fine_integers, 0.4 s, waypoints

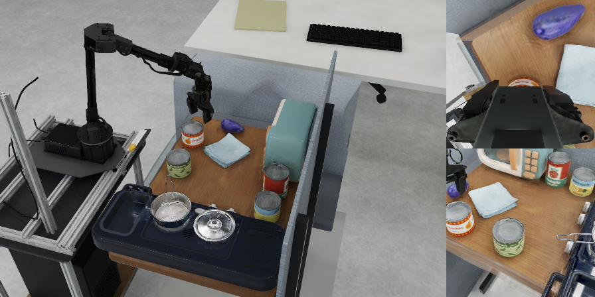R 256 173 89, -2 12 -99, 88 -46 -8, 50. Camera 658 -913 956, -22 72 -66, 96 29 0
25581,17252,8879,-25866,-15632,-652,4997

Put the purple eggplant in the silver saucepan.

30992,19442,7978,-28062,-4445,-634,5040
